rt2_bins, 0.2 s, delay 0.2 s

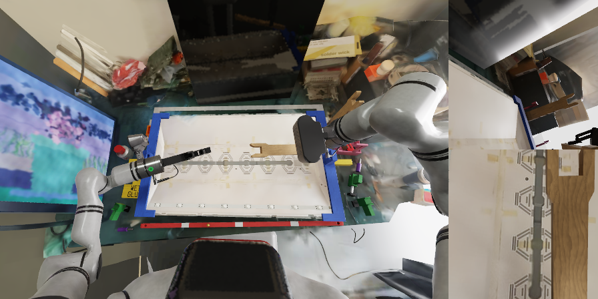R 354 -215 192, 15 10 -98, 98 7 16, 32. L 349 96 189, 35 -92 -18, -30 -29 91, 41. Camera 146 -4 750, 35 6 -94, 2 -100 -6

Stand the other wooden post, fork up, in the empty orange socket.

0 129 170 118 139 131 88 255 128 128 128 128 128 128 101
